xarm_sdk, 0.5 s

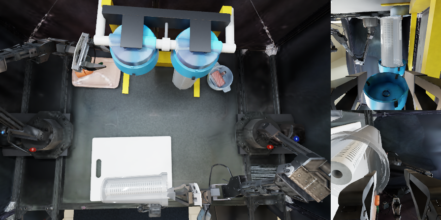R -225 -54 138, -3 100 -6, 1 6 100, 45. L 291 196 181, -22 -98 0, 98 -22 1, 60. Camera -7 0 856, 14 -5 -99, -1 -100 5
right.set_servo_cartesian([-225.3, -53.7, 138.0, 93.6, -0.5, -178.4])
right.set_gripper_position(628)
left.set_servo_cartesian([291.2, 196.5, 181.5, 79.0, 89.2, -23.7])
left.set_gripper_position(829)

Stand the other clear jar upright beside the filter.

right.set_servo_cartesian([-224.2, -39.2, 130.3, 93.9, 0.0, -178.6])
right.set_gripper_position(635)
left.set_servo_cartesian([291.3, 196.5, 181.6, 79.0, 89.2, -23.7])
left.set_gripper_position(850)
